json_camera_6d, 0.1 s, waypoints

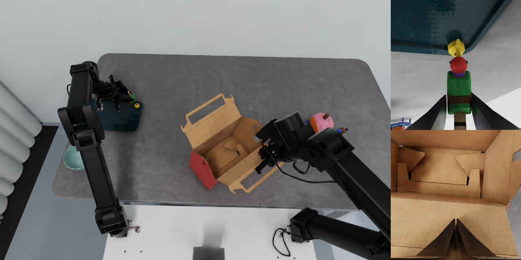R 207 75 742, -32 16 94, 75 -56 35, 0. L -275 -141 1008, 62 14 77, -28 -88 39, 23. Camera 872, -1 -53 -85
{"right": {"position": [0.207, 0.075, 0.742], "rotation": [-0.582, -0.811, -0.060, 0.750, -0.563, 0.348], "gripper": 0.000}, "left": {"position": [-0.275, -0.141, 1.008], "rotation": [-0.731, 0.459, 0.505, -0.282, -0.877, 0.388], "gripper": 0.023}}

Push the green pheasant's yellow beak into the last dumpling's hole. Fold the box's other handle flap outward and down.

{"right": {"position": [0.209, 0.075, 0.736], "rotation": [-0.592, -0.805, -0.042, 0.746, -0.567, 0.348], "gripper": 0.000}, "left": {"position": [-0.273, -0.144, 1.004], "rotation": [-0.732, 0.451, 0.510, -0.276, -0.881, 0.384], "gripper": 0.011}}
